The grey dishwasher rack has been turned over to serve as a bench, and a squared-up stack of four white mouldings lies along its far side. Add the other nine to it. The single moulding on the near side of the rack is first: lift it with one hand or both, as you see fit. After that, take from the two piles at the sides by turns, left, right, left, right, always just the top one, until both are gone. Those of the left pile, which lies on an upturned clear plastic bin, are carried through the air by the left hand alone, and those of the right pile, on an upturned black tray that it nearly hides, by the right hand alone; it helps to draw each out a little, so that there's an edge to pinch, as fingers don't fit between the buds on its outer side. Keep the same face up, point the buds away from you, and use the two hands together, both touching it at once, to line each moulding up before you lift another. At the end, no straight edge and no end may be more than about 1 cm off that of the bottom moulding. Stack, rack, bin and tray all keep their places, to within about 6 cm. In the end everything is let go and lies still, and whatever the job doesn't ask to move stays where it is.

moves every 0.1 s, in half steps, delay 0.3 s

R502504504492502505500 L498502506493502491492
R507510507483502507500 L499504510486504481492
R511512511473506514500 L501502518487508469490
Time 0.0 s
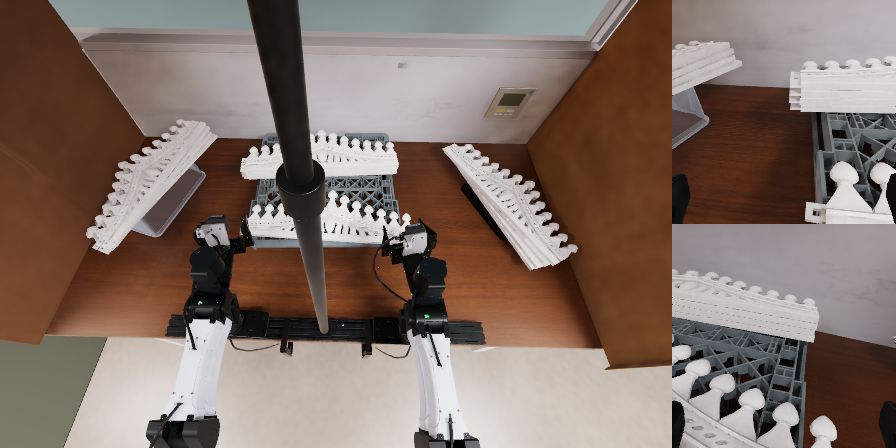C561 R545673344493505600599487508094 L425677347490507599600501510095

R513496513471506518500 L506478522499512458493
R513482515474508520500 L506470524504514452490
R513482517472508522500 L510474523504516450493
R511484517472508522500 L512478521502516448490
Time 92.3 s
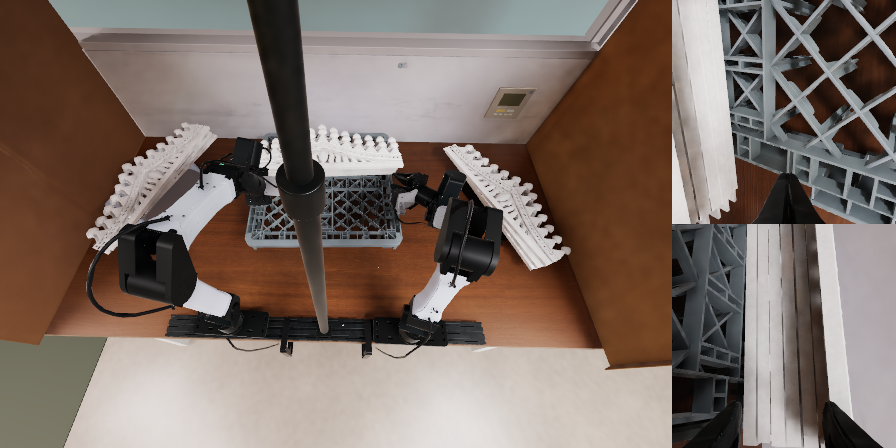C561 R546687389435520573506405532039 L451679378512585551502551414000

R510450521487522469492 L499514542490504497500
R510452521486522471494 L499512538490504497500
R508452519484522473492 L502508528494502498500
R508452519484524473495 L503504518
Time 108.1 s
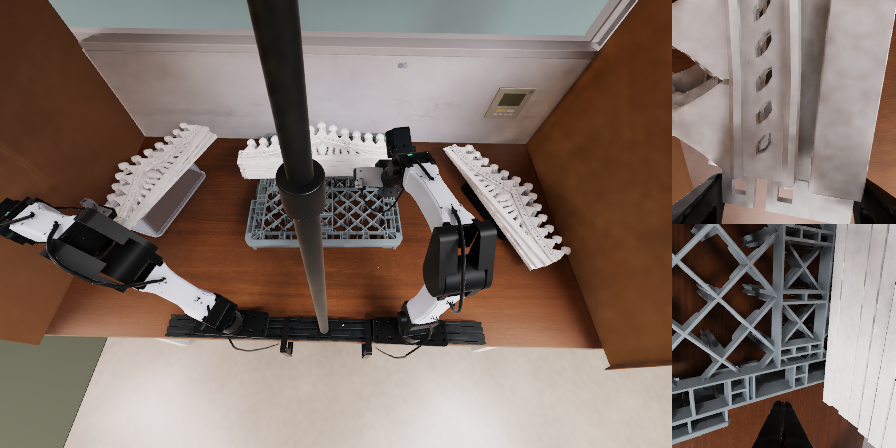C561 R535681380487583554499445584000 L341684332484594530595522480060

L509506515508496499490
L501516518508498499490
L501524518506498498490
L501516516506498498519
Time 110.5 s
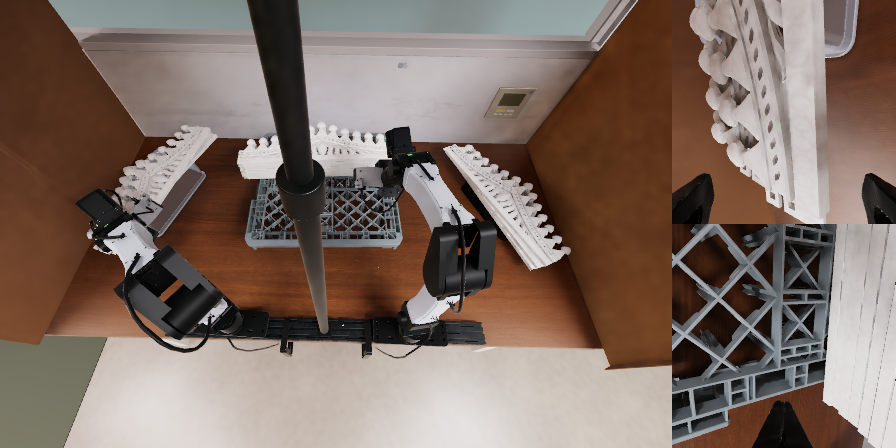C561 R535681380487583554499445584000 L360677340441570540567570474071

L517512493500490544495
L519516490501488542491
L519518490505484540492
L521520490507482536489
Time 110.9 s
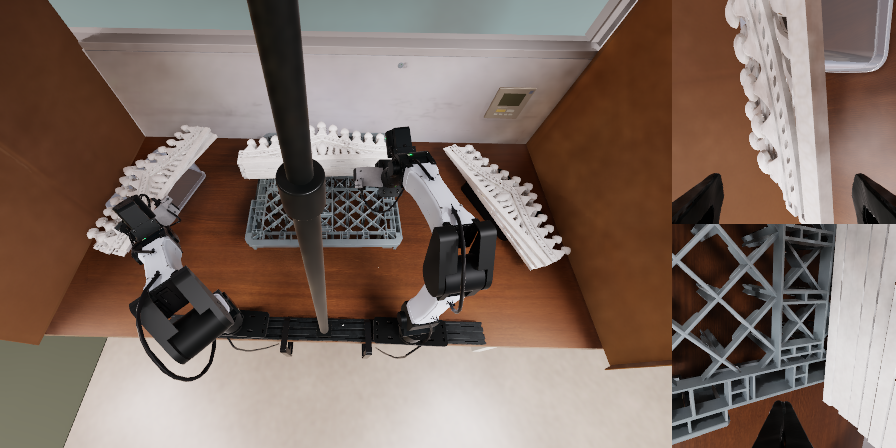C561 R535681380487583554499445584000 L365677343427550546545587479061

L517526489507480532493
L508534481496482520500
L492542479487482511500
L482534481489484507500
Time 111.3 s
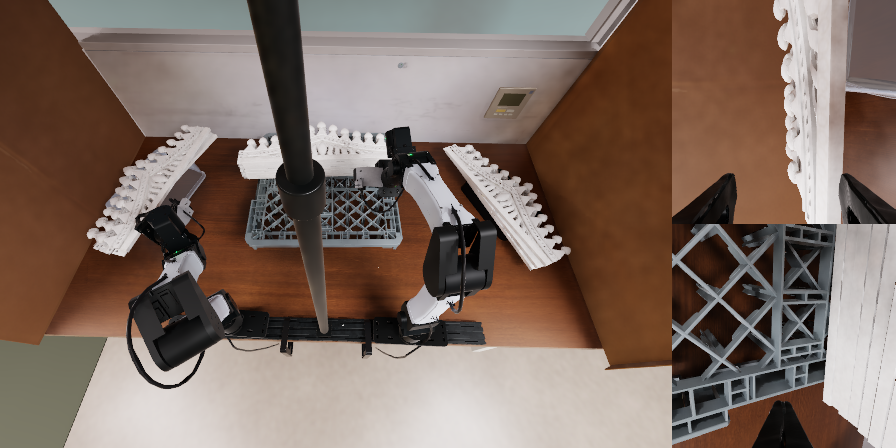C561 R535681380487583554499445584000 L371676347417523551523597494048

L479532490490488505500
L481532490488490501500
L479530490488492501500
L477526490490492501500
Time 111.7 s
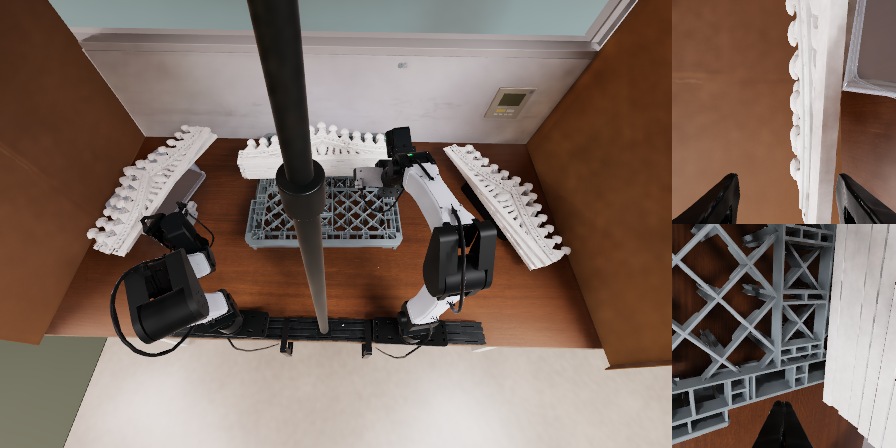C561 R535681380487583554499445584000 L372679347414515548516599498047

L477526490490492499500
L483522491490494499500
L487514493492496501500
L490510495492496501500
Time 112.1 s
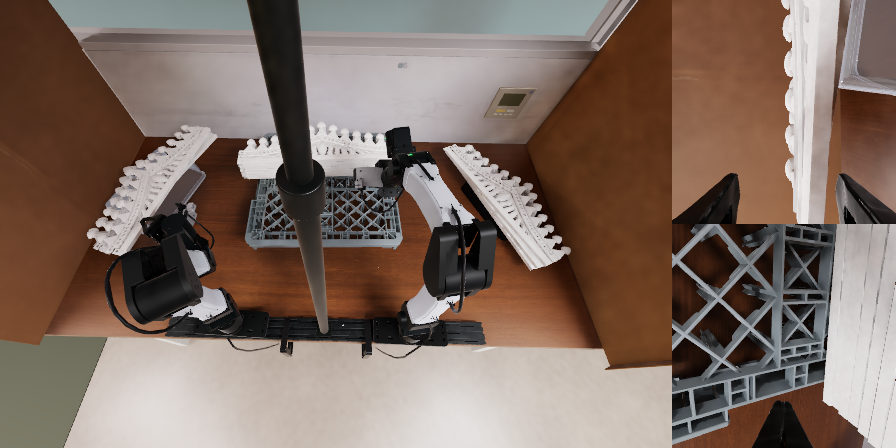C561 R535681380487583554499445584000 L370682347413514546515599497047

L492512495492496499500
L491512493492496499500
L491512493492496499500
L492510495494496500500
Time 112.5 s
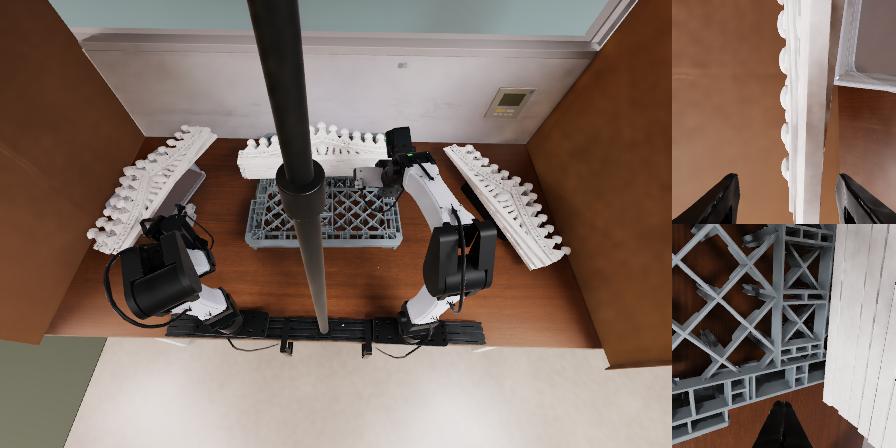C561 R535681380487583554499445584000 L369682347412515546515599497047

L496508498
L496502498
L496494498
L498492500
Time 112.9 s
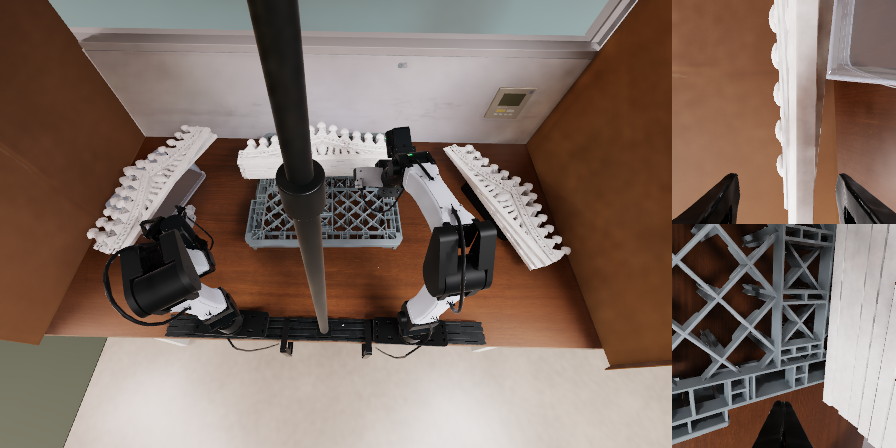C561 R535681380487583554499445584000 L368684346412517545516599494047

L498494500
L498496500
L498496500
hold
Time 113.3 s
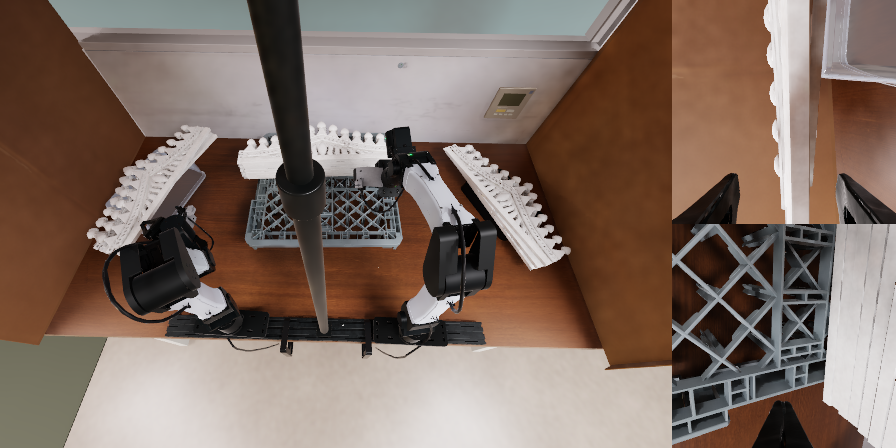C561 R535681380487583554499445584000 L368684346412517545515599493047

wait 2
L486506499500500506500
L472514496503498510500
L464528497497500510500
L464534503493504507500
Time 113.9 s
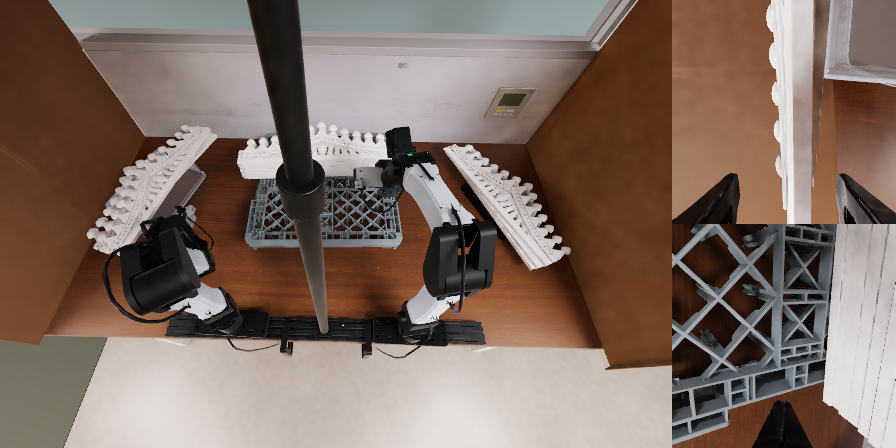C561 R535681380487583554499445584000 L368683346412515544514599495047

L463524513492508505500
L462512523496510504500
L474504524498510504500
L486504521498510502500
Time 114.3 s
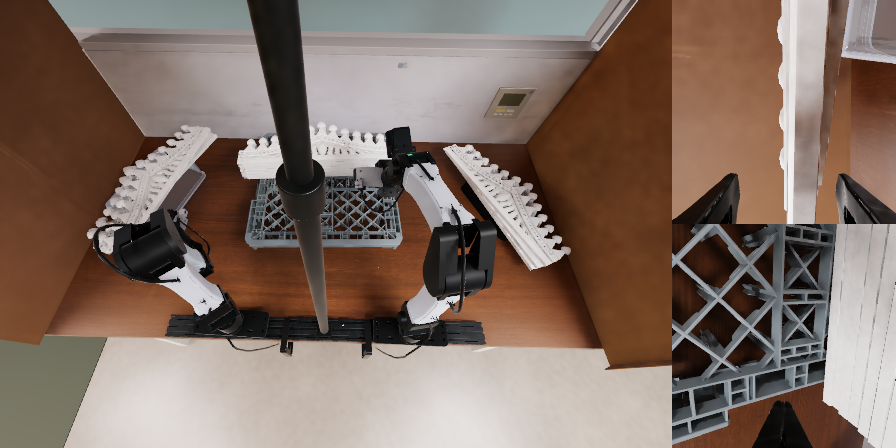C561 R535681380487583554499445584000 L360687344409508540508600497047

L497502516498510500500
L499500512500508500500
L503500512500508500462
L503502510500506500462
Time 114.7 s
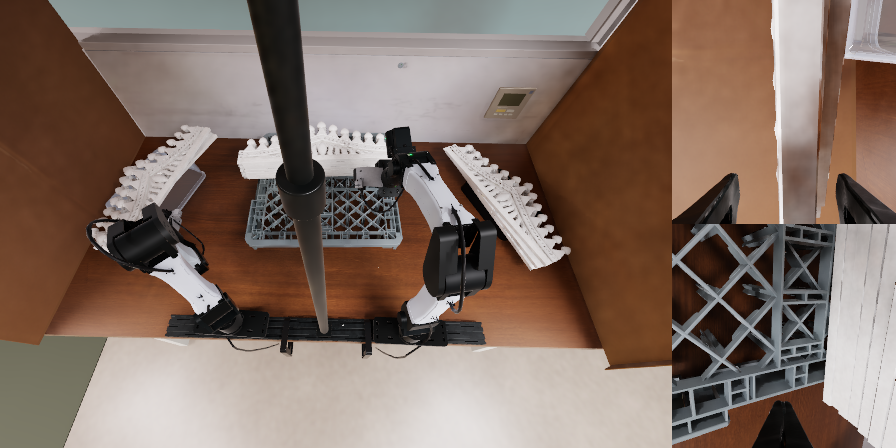C561 R535681380487583554499445584000 L356687346409507541506600496047

L503502510500506500482
L503504510
L503504510
L503504510
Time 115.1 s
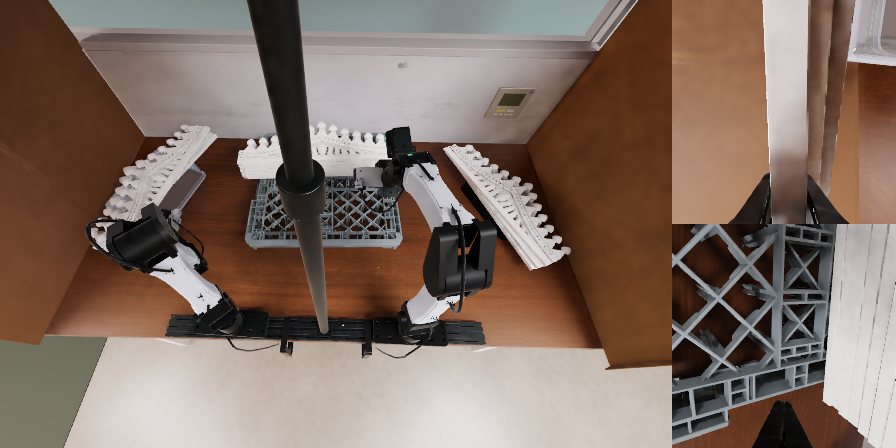C561 R535681380487583554499445584000 L355687346409506542505600497013

L505482508504504504490
L505462508511504507490
L507432507517504511490
L509402507523506514490
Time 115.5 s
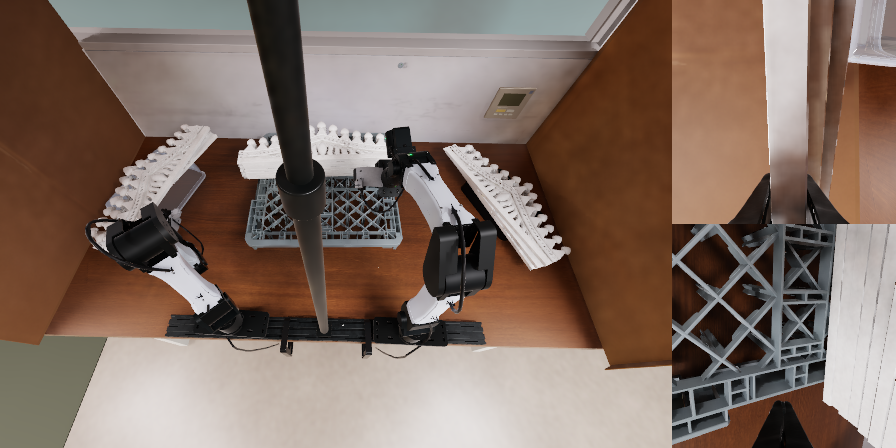C561 R535681380487583554499445584000 L355687346409506542505600497013

L515368509531508514490
L521344510539508511490
L527334512545508510490
L534334517549512510490
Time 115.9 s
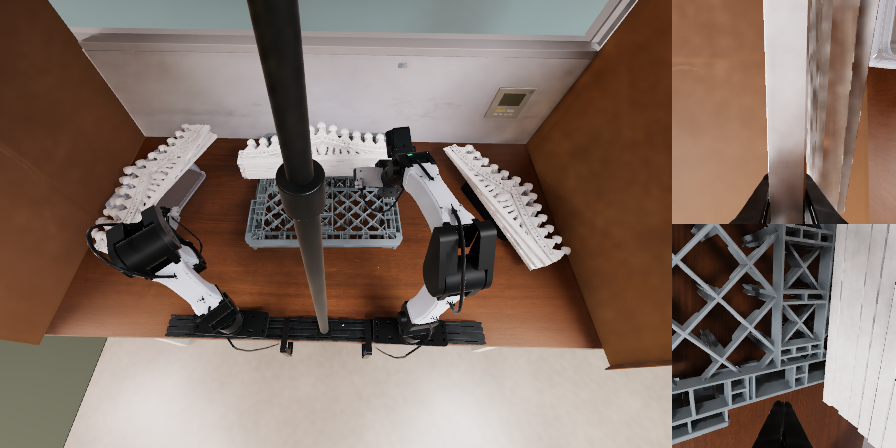C561 R535681380487583554499445584000 L356683347410505544504600496013

L548374522543518507490
L562414523536522503490
L575442530528528502490
L583458529524532498490
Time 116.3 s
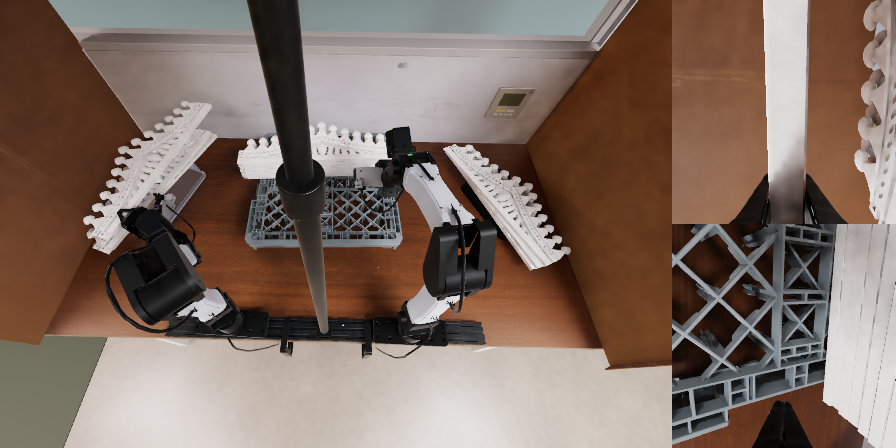C561 R535681380487583554499445584000 L360666349413500550502600504013

L563470515520522498490
L563478515520522496490
L570480516518524495490
L578480520518528495490
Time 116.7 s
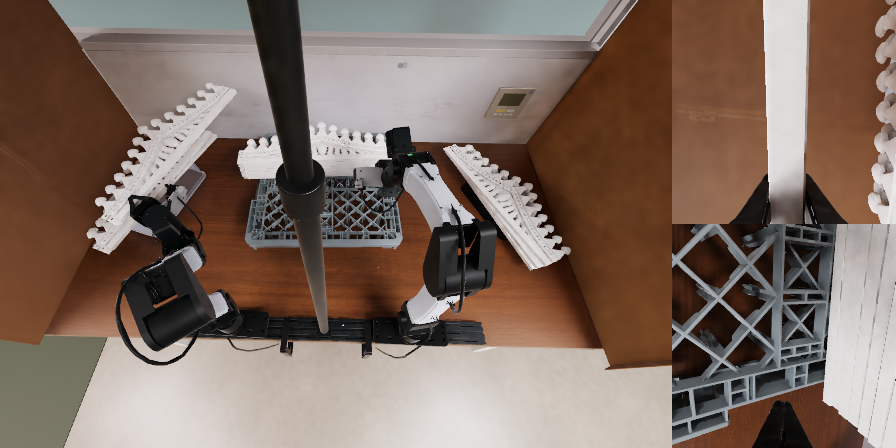C561 R535681380487583554499445584000 L371659354422495563502600509013

L582476523518530495490
L582476525518530495490
L580480524517530493490
L578482524515530493490
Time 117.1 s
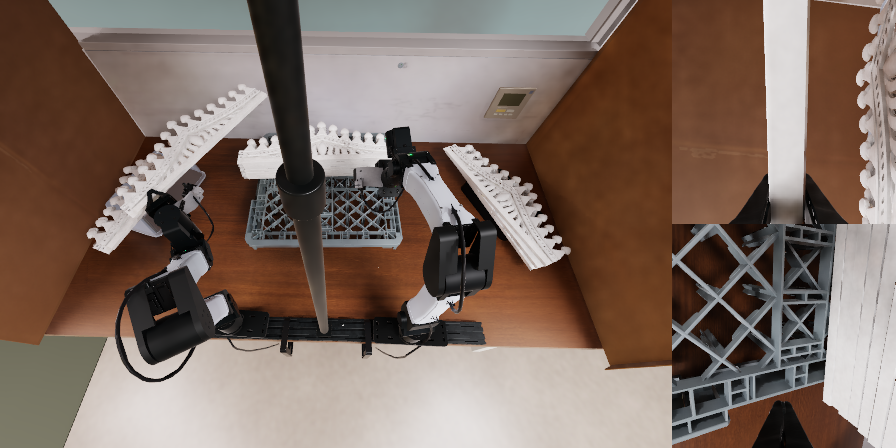C561 R535681380487583554499445584000 L382659359433495574503600509013

L578484526513530491490
L576482526513528491490
L577484530511528493490
L575484534509528493490
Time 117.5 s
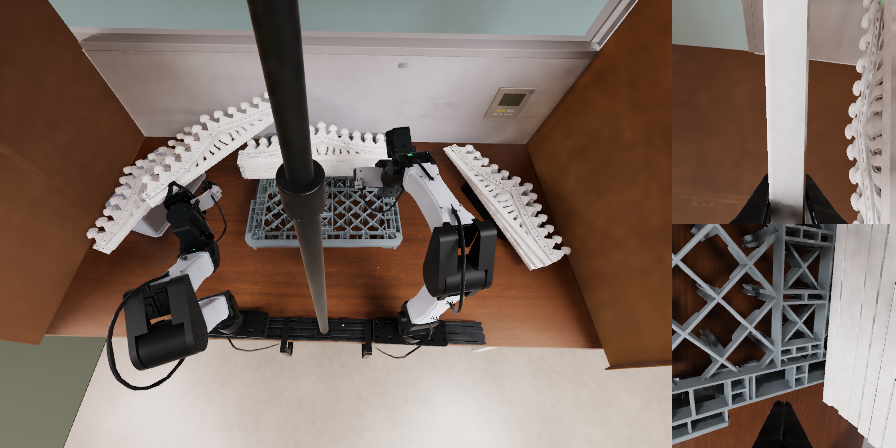C561 R535681380487583554499445584000 L394659366448495585505600509013

L571484536508528495490
L572474540510528497490
L574462546512528499490
L572454546514528499490
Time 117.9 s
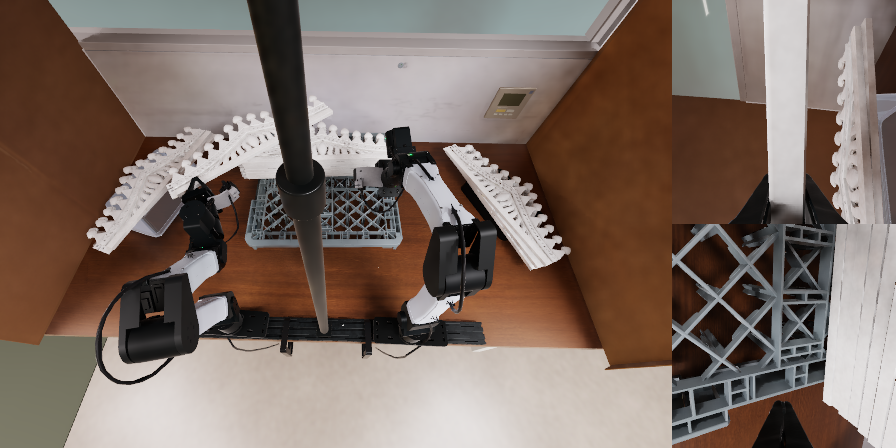C561 R535681380487583554499445584000 L407662371463499593507600504013

L572454548514528499490
L572456550512528499490
L572458550512528499490
L574458550512528499490
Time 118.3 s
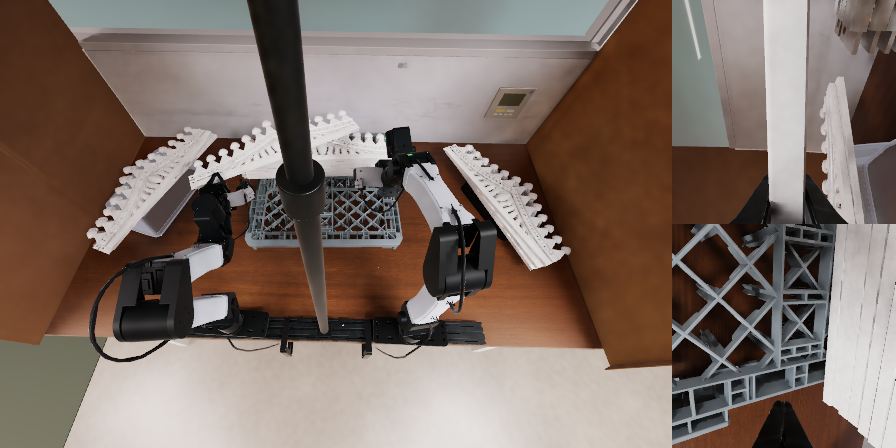C561 R535681380487583554499445584000 L419665378480502598505600499013

L576458550512530499490
L574458548512528499490
L551456532514520497490
L542458529514516495490
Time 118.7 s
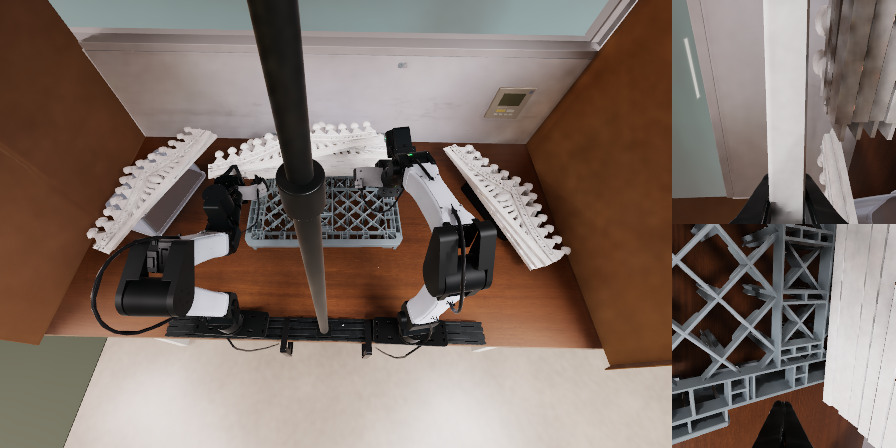C561 R535681380487583554499445584000 L431666388498505600501600495013

L538460527514514495490
L540462529512514495490
L538462525512514495490
L532460521511510493490
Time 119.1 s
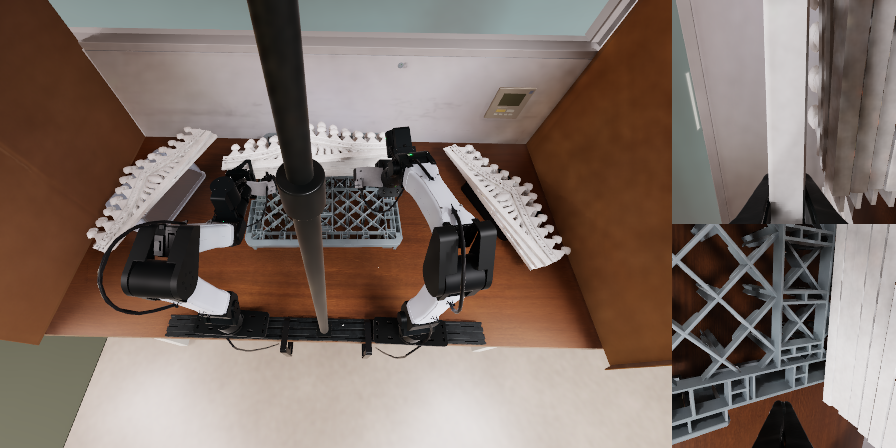C561 R535681380487583554499445584000 L438667392508506600498600494013

L521460514513506493490
L513464507513502491490
L508470505513500491490
L506476503511500491490
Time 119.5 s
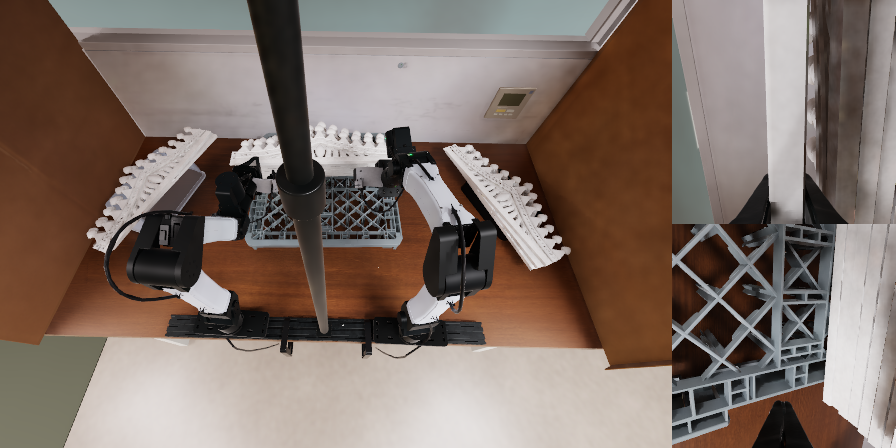C561 R535681380487583554499445584000 L443668396515507599496600494013

L506484502509500491490
L504486500507500491490
L504486498507498491490
L502484498507498491490
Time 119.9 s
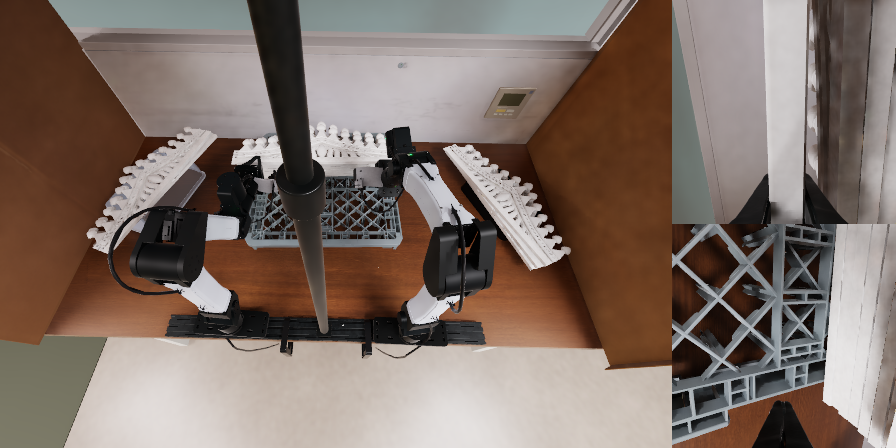C561 R535681380487583554499445584000 L443668397516504599496600496013

L502482496505498492490
L502482496505498492490
L502482496505498492490
L502482496505498492490
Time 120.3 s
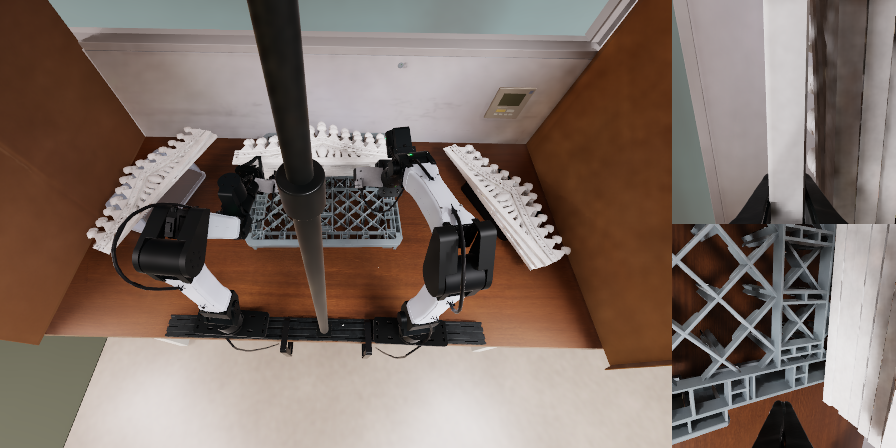C561 R535681380487583554499445584000 L444669397516503599496600497013

L502482496505498492490
L500484496503498492490
L498488496503498494490
L496488496504498496490
L496490496
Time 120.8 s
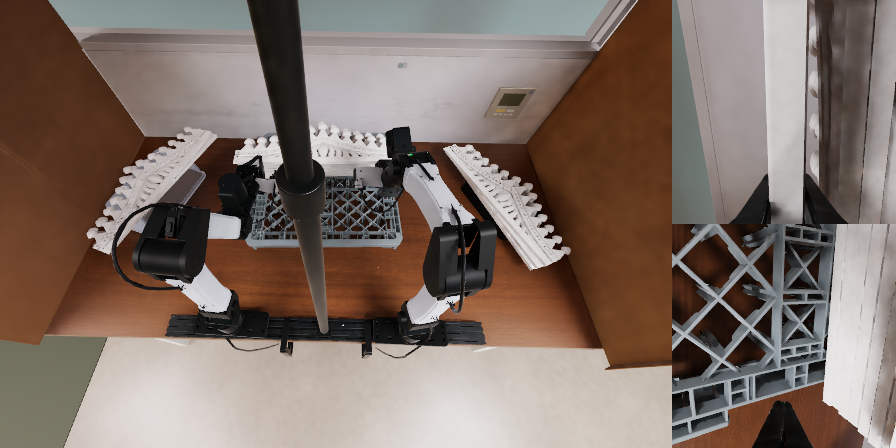C561 R535681380487583554499445584000 L444668397517502599497600498013

L498494496
L498494496
L498494498
hold
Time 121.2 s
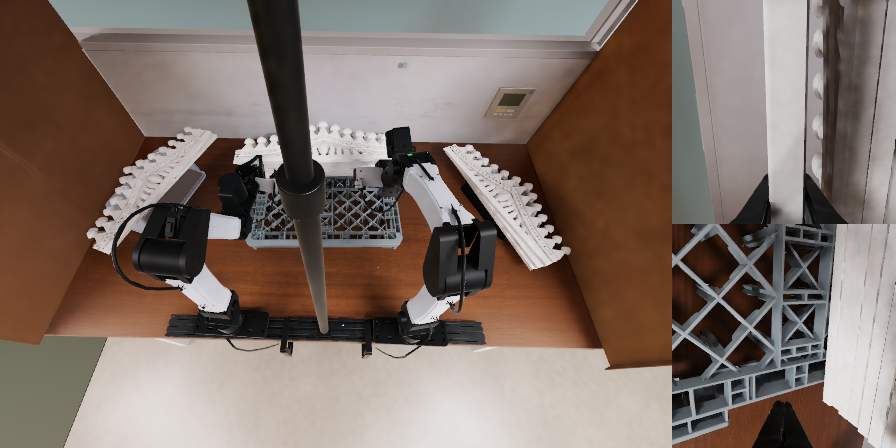C561 R535681380487583554499445584000 L444667397517501599500600499013

hold
hold
L498510500
L494520498500496500490
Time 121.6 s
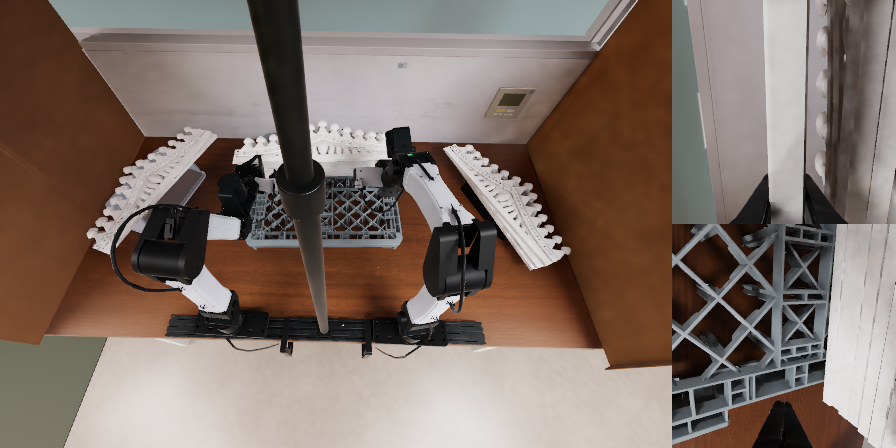C561 R535681380487583554499445584000 L444667397517501599500600499013

L494532500
L494548502492496503490
L498560506488498503490
L498560506488500503490
L500550506490500503490
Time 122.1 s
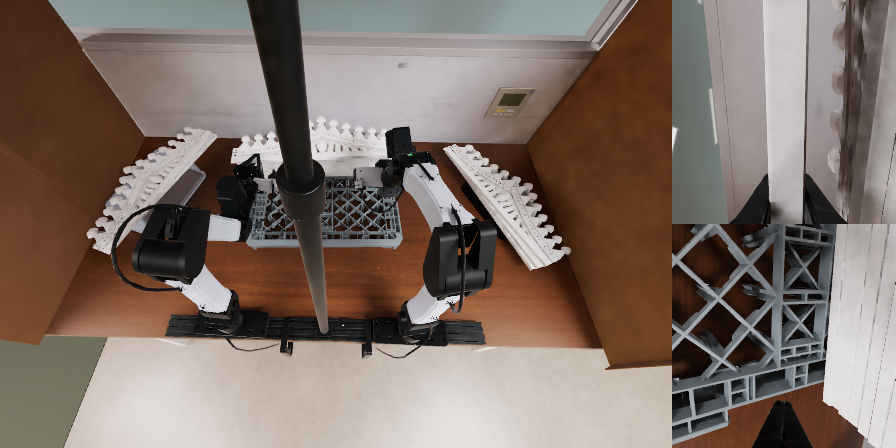C561 R535681380487583554499445584000 L444665396515496599501600504013

L500542504492500503490
L500536504492500503534
L500534504492500503534
L500538504490500503523
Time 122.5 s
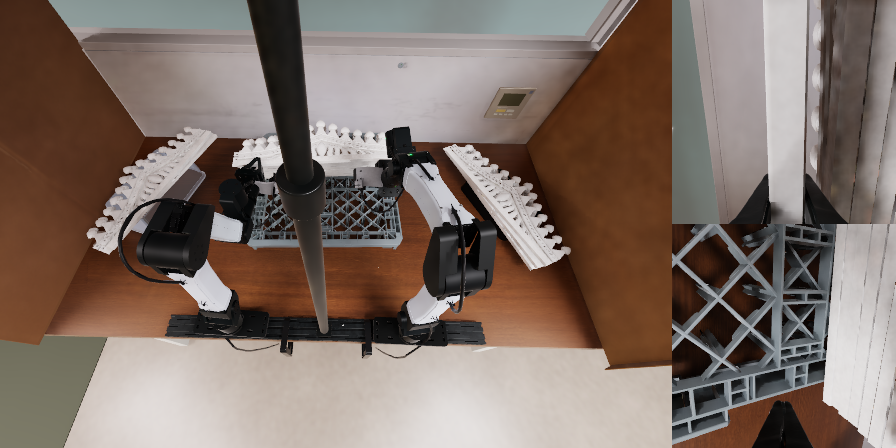C561 R535681380487583554499445584000 L443669396515497599501600503013

L502540504489500507500
L502542504489500509500
L502536504491502509500
L503530484493502509500
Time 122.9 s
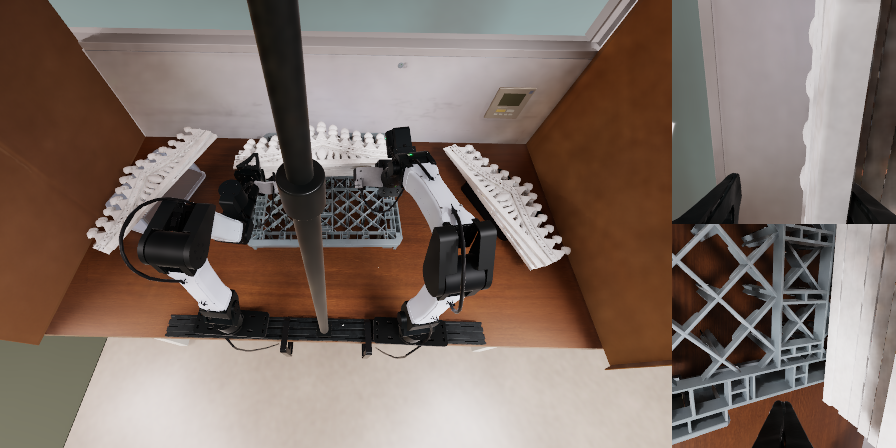C561 R535681380487583554499445584000 L443668396514495599503600504045

L503522462495500506500
L503516444494500504500
L505496435498500502500
L500482456488498501496
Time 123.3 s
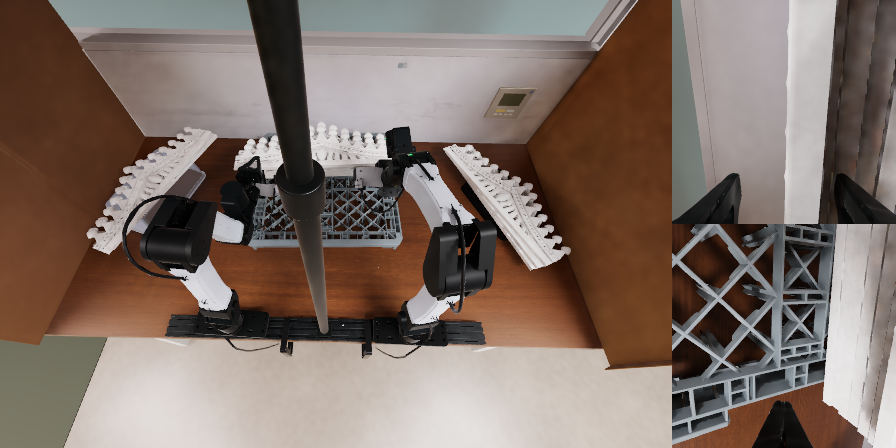C561 R535681380487583554499445584000 L443673395515500599501600500046

L498490474472498502500
R500504506498500500500 L495482488468498501494
R501506514496500500500 L496460500474498496500
R500512526492500501500 L497448508475496494493
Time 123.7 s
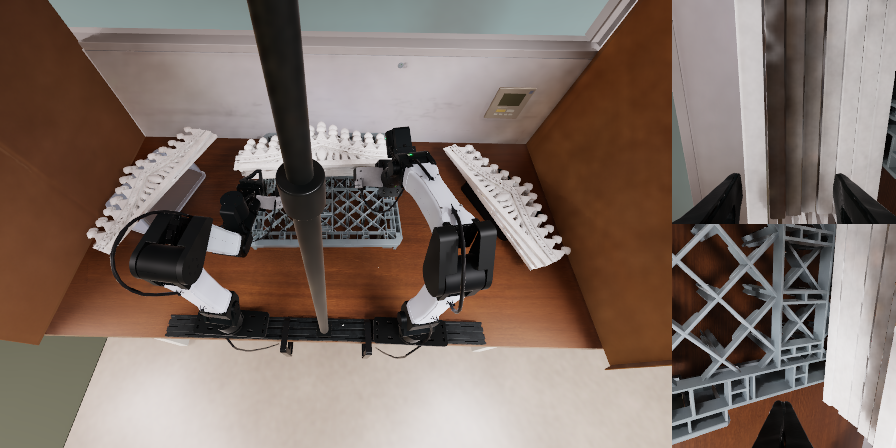C561 R535681380487583554499445584000 L444679385515517597498599483043

R501516536490500501500 L497450508475496494495
R501516540490500501500 L497452508473496494491
R499516540490498501500 L497454510473496494493
R499512538492498501500 L499454510473496494491
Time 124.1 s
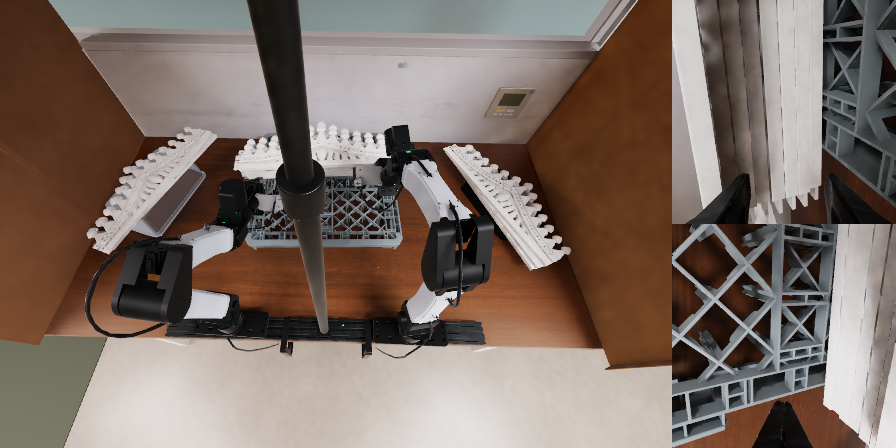C561 R535683382487585552499448585000 L444681384515539591497592461036

R499512536492498501500 L497458510471496494494
R500508524 L497466510469496494491
R501504516 L499478510465496495493
R502500506 L499480510465496493491
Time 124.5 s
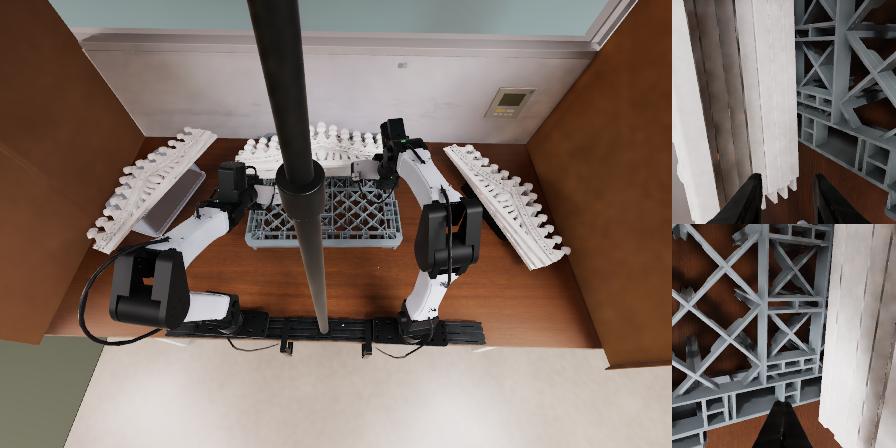C561 R534685387488588547498453588000 L444679383514560579498580440024

R502500506 L499480512465498493494
R502500506 L501480510465498493494
R502500506 L503482510463498493500
R502502504 L503484514473498492500
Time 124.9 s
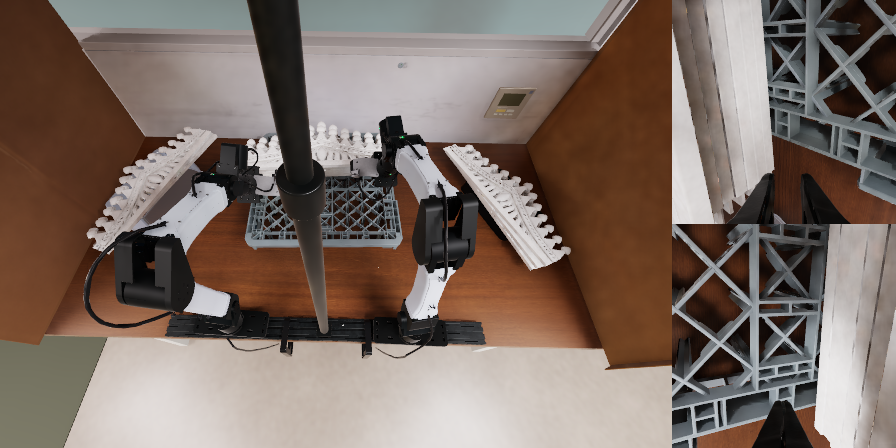C561 R534686389488588546498454589000 L444678383511578562498562422013

R504502502 L501486518485496491500
L500494520493496493500
L500500522497498492500
L498502522499498492500
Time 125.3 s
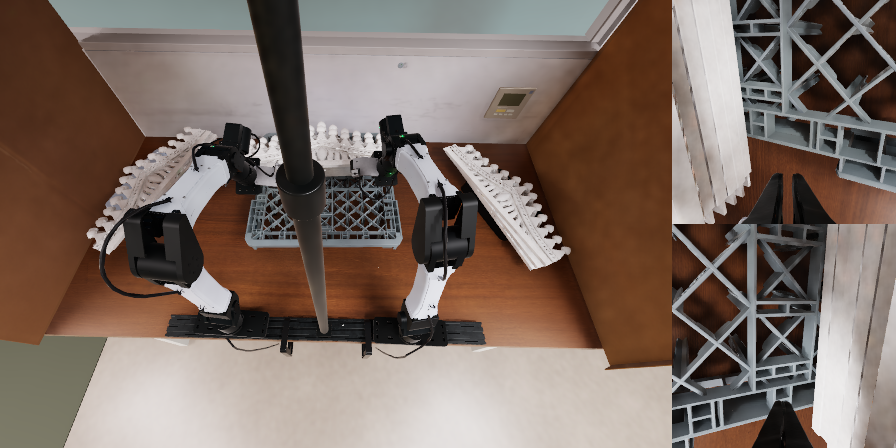C561 R534686389487588545498454589000 L444678384511589544498544410006

L498500520502498494500
L500496524503500494494
L500496524503500494494
L498498526503500494500
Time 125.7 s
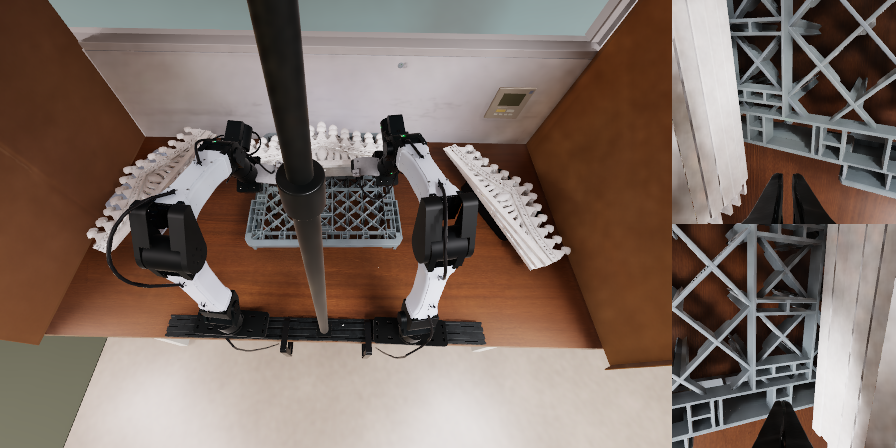C561 R534686389487588545498454589000 L444680386511591541499541409006

L498496524503500494500
L500490520503500494500
L499488516504500496500
L499486516504500496500
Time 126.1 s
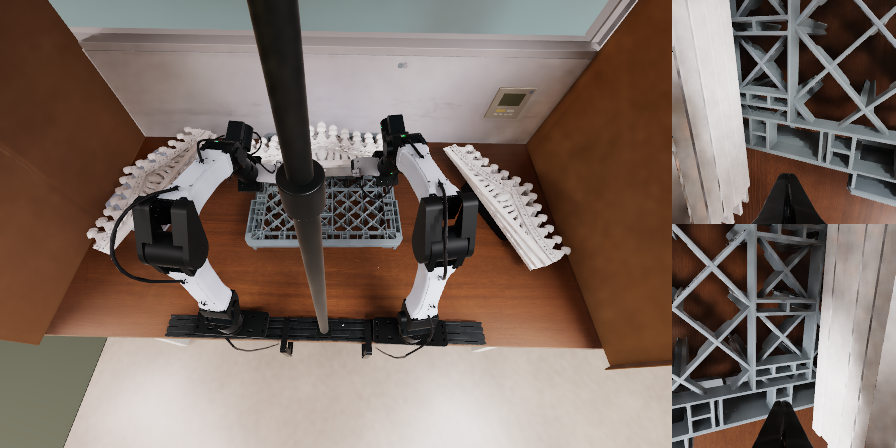C561 R534686389487588545498454589000 L444682388511591541500541409000

L499486514504500496500
L499486514504500496500
L499486512504500496500
L501490508
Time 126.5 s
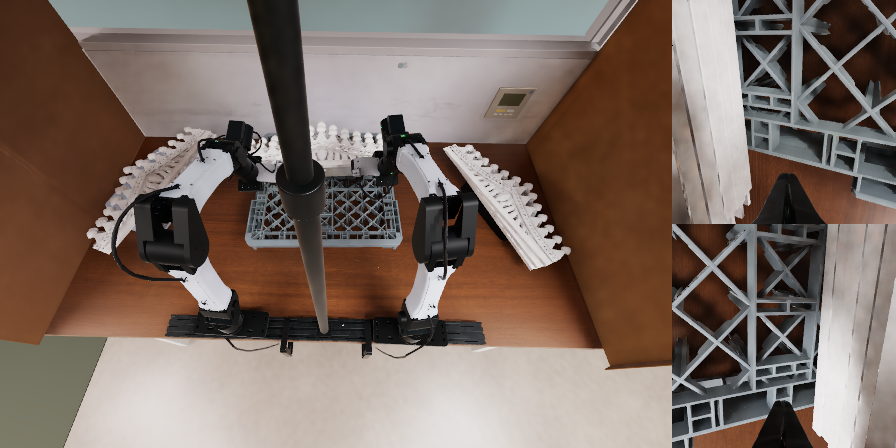C561 R534686389487588545498454589000 L444682388511591541500541409000

L500496504
hold
hold
hold
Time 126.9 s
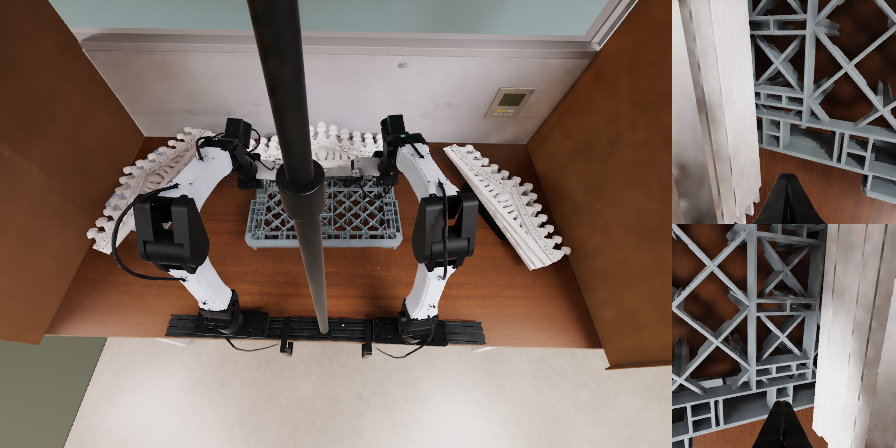C561 R534686389487588545498454589000 L444681390512590542501542409000

hold
R499496510504500502500 L499492510504500500500
R499490518508500501500 L500486520510500501500
R498484528514502501500 L498478530514500501500
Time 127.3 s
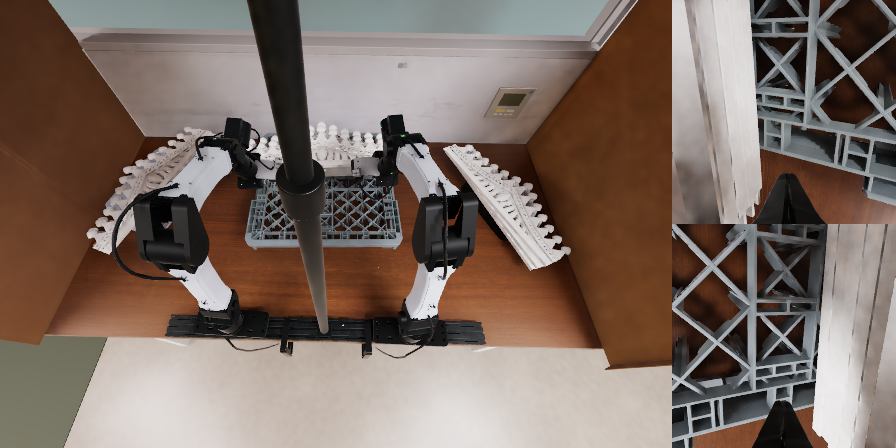C561 R534686389487588545498454589000 L444681390513590542501542409000

R497478536518502501500 L497474532516498503500
R497476538518502501500 L497472534518498503500
R499478536516502501500 L495474535518498503500
R500484526512502499500 L494480527512498503500
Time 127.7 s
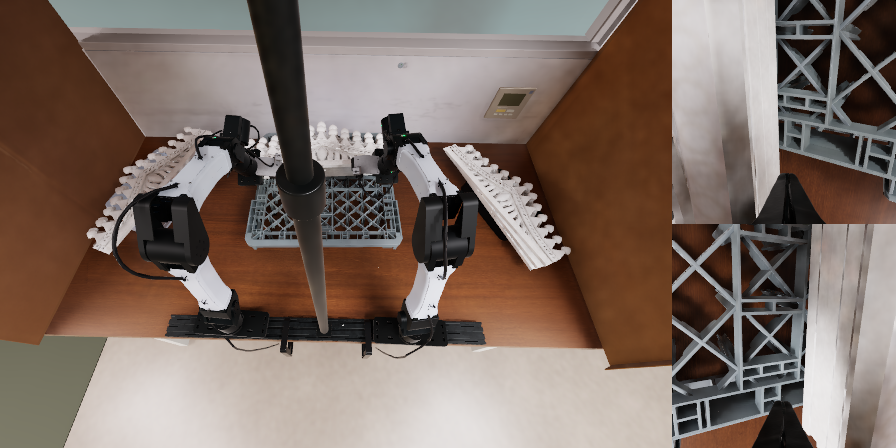C561 R534684393486586550498450586000 L444678394514587548502548412000

R500486526512502499500 L492480525512496505500
R501480534516502499500 L492478527514496505500
R501478534516502499500 L492482521510496505500
R502480528514502499500 L493488511506498505500
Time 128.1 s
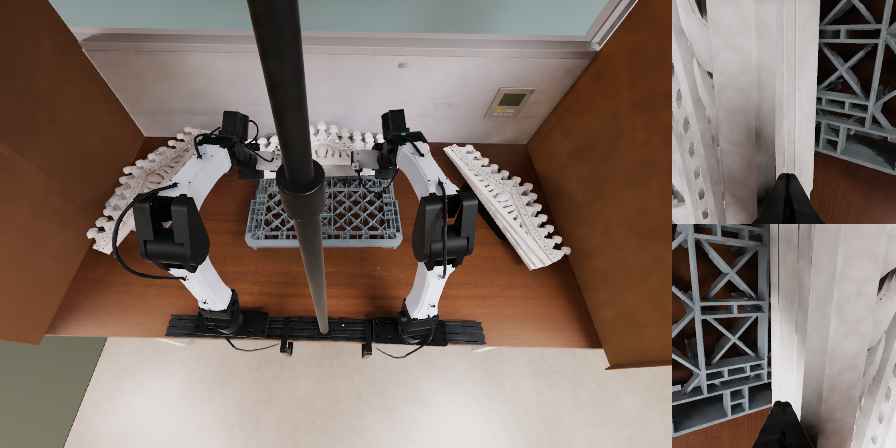C561 R534682397486583555499445583000 L444675398514583554502554416000

R502480526514502497500 L493496507502498506500
R504484522512502497500 L492498503502498506500
R503486516508502497500 L492498503502498506500
R503488512506502498500 L492500503502498506500
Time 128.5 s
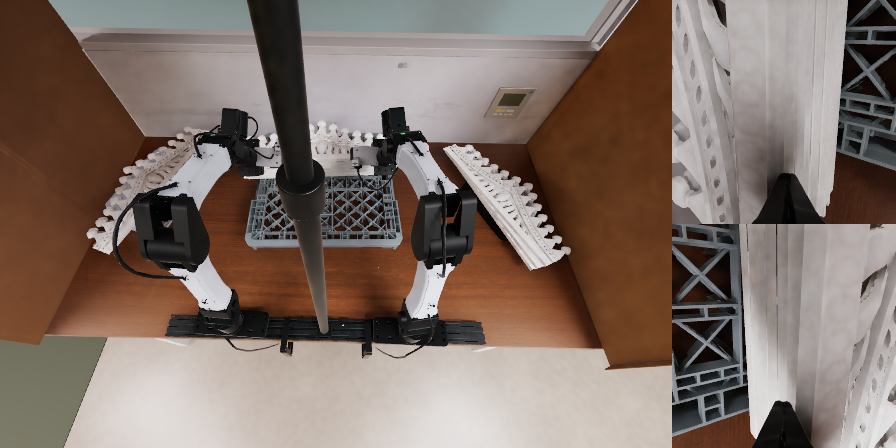C561 R533680401485579559499440580000 L444673400514581558503558418000

R503490512506502498500 L492500501
R505492508506502498500 L496500500
R505494508506502498500
R502496506
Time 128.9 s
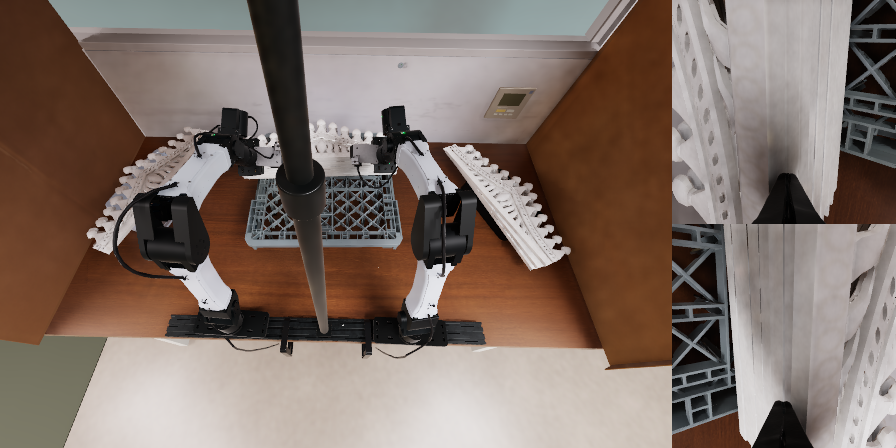C561 R533679402485578561500438579000 L444672401514580558502559419000

hold
L502502496
L502502496
L502502496
